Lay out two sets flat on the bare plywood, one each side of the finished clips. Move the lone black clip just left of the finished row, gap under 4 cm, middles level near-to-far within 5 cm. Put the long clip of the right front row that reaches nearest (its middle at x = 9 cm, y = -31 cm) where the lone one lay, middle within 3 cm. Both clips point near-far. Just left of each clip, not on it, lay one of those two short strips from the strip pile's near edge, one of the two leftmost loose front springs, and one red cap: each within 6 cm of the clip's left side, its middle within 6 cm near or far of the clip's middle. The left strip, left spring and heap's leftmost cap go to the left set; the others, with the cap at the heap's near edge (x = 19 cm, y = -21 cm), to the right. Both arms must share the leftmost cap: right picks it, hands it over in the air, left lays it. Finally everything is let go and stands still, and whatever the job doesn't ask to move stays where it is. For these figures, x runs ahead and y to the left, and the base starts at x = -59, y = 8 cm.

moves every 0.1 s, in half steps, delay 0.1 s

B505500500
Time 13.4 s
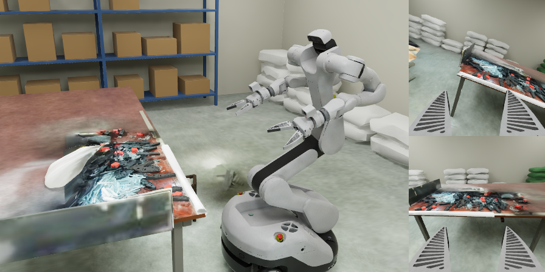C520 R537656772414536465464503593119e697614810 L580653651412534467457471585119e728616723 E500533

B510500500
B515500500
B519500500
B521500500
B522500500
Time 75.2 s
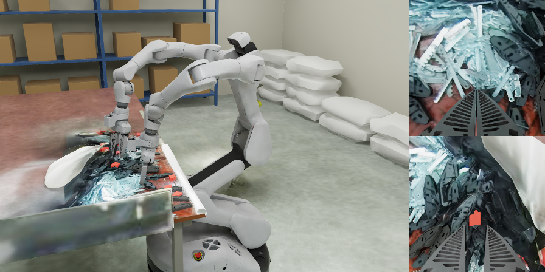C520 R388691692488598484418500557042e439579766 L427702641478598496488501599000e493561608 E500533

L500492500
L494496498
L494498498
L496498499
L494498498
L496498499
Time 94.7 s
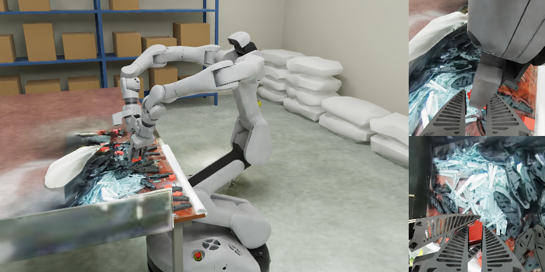C520 R420677650510590458461542582028e439584760 L419676651466585541579502562043e514558590 E500533

L500500500500500500494
L500500500500500500494
L500502500500500500494
L500502500500500500495
L500500500500500500495
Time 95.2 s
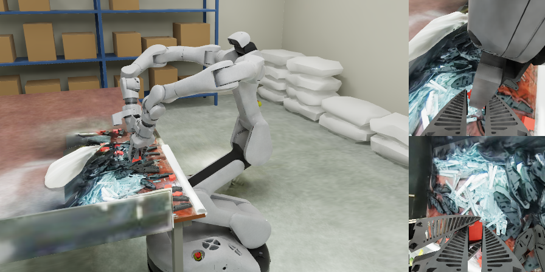C520 R420677650510590458461542582028e439584760 L419676651466585541579502562039e514558590 E500533

L500500500500500500507
hold
hold
hold
R500500500500500500517
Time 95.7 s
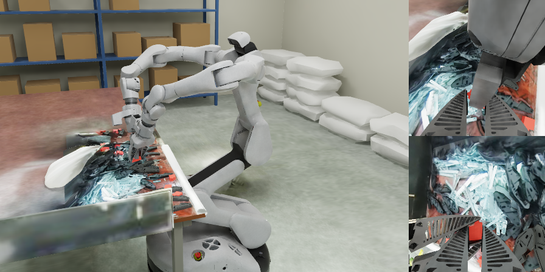C520 R420677650510590458461542582028e439584760 L419676651466585541579502562039e514558590 E500533

R500500500500500500517
R500500500500500500510
hold
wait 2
R496476511500496500500
R494450523500492500500
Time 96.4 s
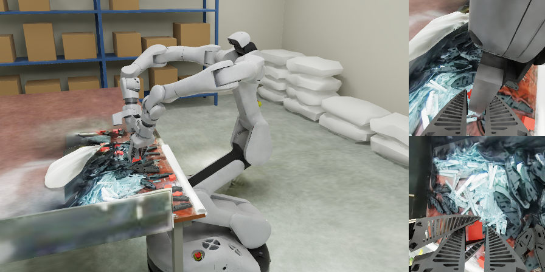C520 R420676651511590459460542582043e439582760 L419676651466585541579502562039e516558590 E500533

R481430559509484505500 L513500483
R473424590518474509500 L523500466
R470438600521474512500e499450497 L548502439501500503500
R470454593521476512500 L569504423505500504500
R478472566516482510500 L580508414512498509500
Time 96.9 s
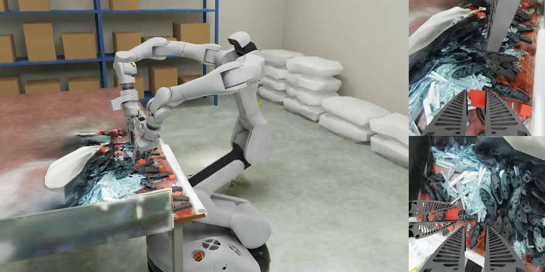C520 R415662672512596474442527577043e438573761 L429678640466585541579502561039e527561585 E500533

R483480541510488508500 L583512413517498512500e644552461
R491490520505494504500e502460494 L585516412519496513500e642558477
R494494506e505460493 L592524410517496511500
R490484492 L593526408517496512500
R494492494 L563494402514496520500
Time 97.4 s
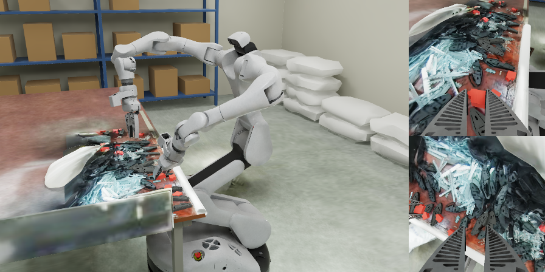C520 R413660678510597480437522575043e439567761 L452686623461576552579498562038e553570580 E500533

R496498499 L563486387514498526500
R497498497e502480494 L578490373516498527500
Re504478495 L585496373514498524500
R496492494 L593516391513498517500
L595552422512500509500
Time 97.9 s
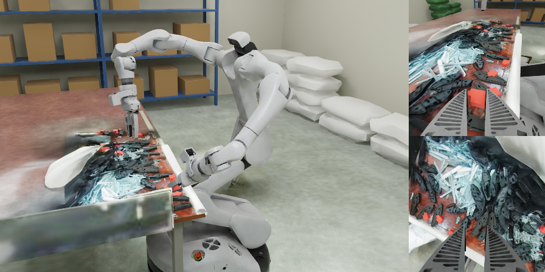C520 R413660677510597479437522575043e439564760 L469685598447560561577504563038e555574580 E500533

L594576441510502502500e417622506
L574588465505504498500e429628514
L559596485501506496500e447626523
Re504478495 L541582504502506494500e469596521
Re504478495 L533562510502504494500
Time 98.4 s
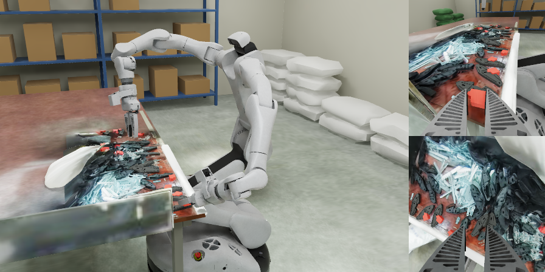C520 R413660677510597479438522575043e439564760 L479696586444553563577505564038e541595582 E500533

R497492497 L522540504
L512528502
R501504503 L506518502
L506512502e501508503
L502504501
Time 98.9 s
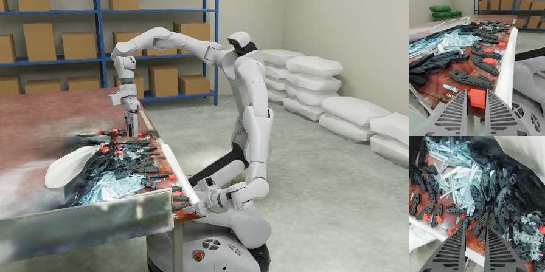C520 R413660677509597479437522575043e440562760 L482704586445554564578503563038e539606585 E500533

Re502486494 L513508500
Re502486494 L506504500
R499496497 L503502499
hold
hold
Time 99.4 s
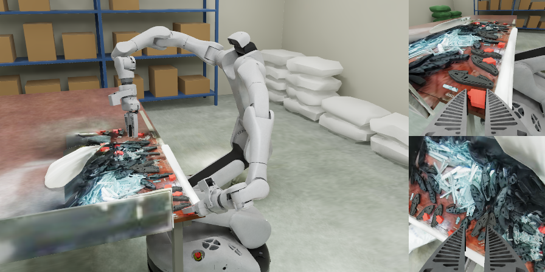C520 R413660677509597479437522575043e440560759 L483704586446554564578503563038e539606585 E500533

hold
hold
L500500500500500500514
L500500500500500500512
L500500500500500500507
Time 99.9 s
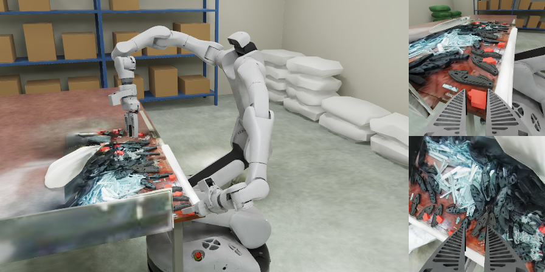C520 R413660677510597479437522575043e440560759 L483704586446554564578503563045e539606585 E500533

hold
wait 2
L507490494
L511478487
L520450482
L525426477e546416472
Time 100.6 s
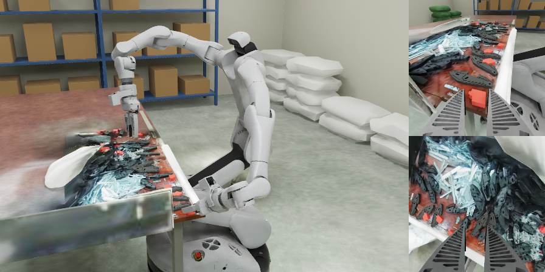C520 R413660677510597479437522575043e440560759 L486701585448555565579501562048e542601583 E500533

L511412476
L506418483
L498438489
L493454491
L497478497
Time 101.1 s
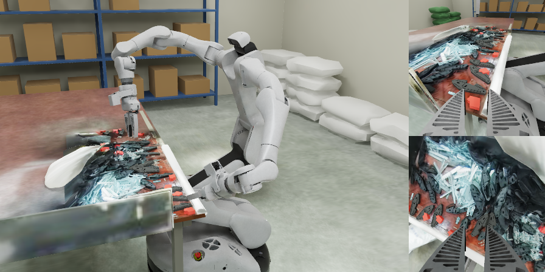C520 R413660677510597479437522575043e440560759 L489685582447555565578502562048e552587580 E500533

L495492496
hold
hold
hold
hold
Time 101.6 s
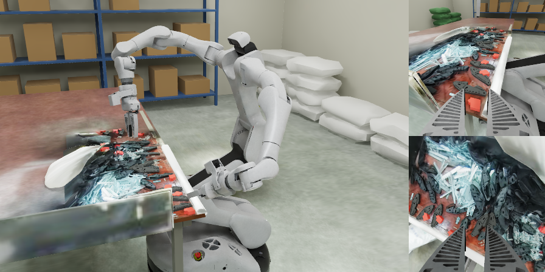C520 R413660677510597479437522575043e440560759 L489684582447554565578502562048e554585580 E500533

hold
hold
hold
hold
hold
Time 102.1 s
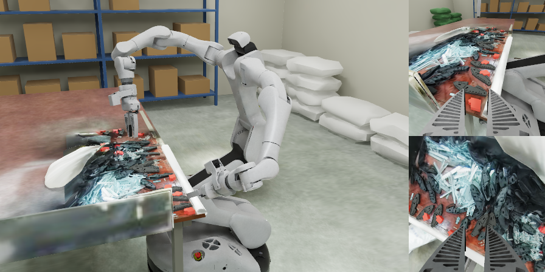C520 R413660677510597479437522575043e440560759 L489684582446554565578503563048e554585580 E500533

hold
hold
hold
hold
hold
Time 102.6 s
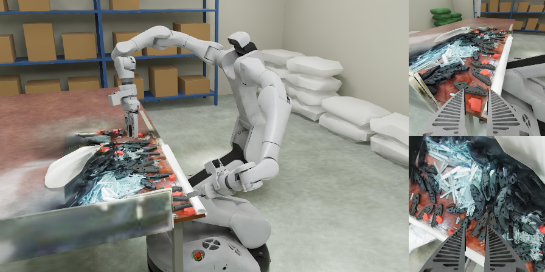C520 R413660677510597479437522575043e440560759 L489684582446554565578503563048e554585580 E500533

done
